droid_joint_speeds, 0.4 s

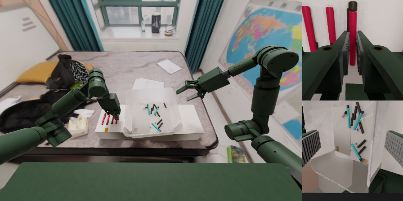R joints 156 -88 71 93 65 -114 -119, 508 -171 334, 13 64 -76, 5 -77 -64, 83. L joints -133 -85 145 -100 -42 118 -70, 481 235 150, 1 0 -100, 4 -100 0, 8. Torso joints 0. Base. Head 0 50. Camera 116 1 756, 65 0 -76, 0 -100 0

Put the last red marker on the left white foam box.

[0.00, 0.00, 0.00, 0.00, 0.00, 0.00, 0.00, 0.00, 0.02, 0.01, 0.01, 0.01, 0.02, -0.03, 0.01, 0.70, 0.000, 0.000, 0.000, 0.000, 0.00, 0.00]
